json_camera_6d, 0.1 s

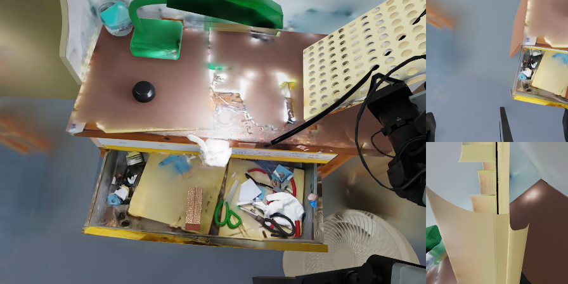R 344 -126 524, 7 -78 62, 73 46 50, 14. L -400 -42 260, -11 -1 99, 99 -8 10, 98. Camera 545, 7 -46 -89
{"right": {"position": [0.344, -0.126, 0.524], "rotation": [0.680, -0.416, -0.604, 0.730, 0.462, 0.504], "gripper": 0.014}, "left": {"position": [-0.400, -0.042, 0.260], "rotation": [-0.079, -0.997, -0.017, 0.991, -0.080, 0.104], "gripper": 0.098}}

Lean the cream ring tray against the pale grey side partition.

{"right": {"position": [0.374, -0.144, 0.513], "rotation": [0.478, -0.519, -0.708, 0.878, 0.286, 0.384], "gripper": 0.000}, "left": {"position": [-0.400, -0.042, 0.259], "rotation": [-0.079, -0.997, -0.018, 0.991, -0.080, 0.104], "gripper": 0.098}}
